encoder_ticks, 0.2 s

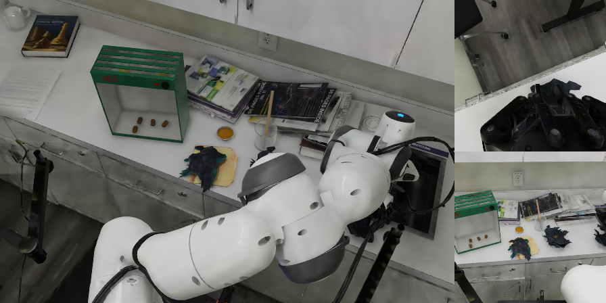R joints -57 55 36 -84 -47 112 14, 547 -366 148, -28 -10 -95, 32 93 -19, 28. Camera -135 -285 1227, 52 28 -80, 47 -88 0
1399,2678,2462,1097,1512,3319,2207,28

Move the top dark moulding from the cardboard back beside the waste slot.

1426,2743,2437,1175,1510,3302,2199,0
